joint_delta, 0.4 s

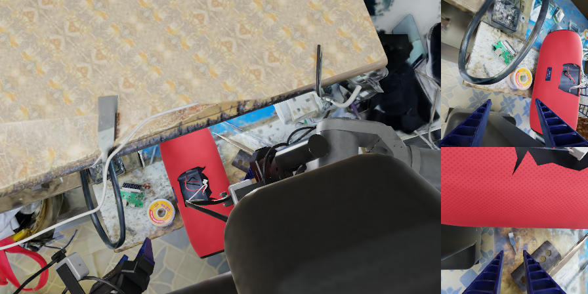R joints -17 -40 54 -119 -35 65 -121, 198 -37 35, 5 47 -88, 100 4 8, 28. L joints 53 42 -13 -139 28 25 51, 154 201 105, 60 -32 -73, 23 -81 54, 64. Camera 129 48 1107, 15 -5 -99, -33 -94 0

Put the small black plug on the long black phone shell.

R459519523524485522471499 L500500500500500500500499
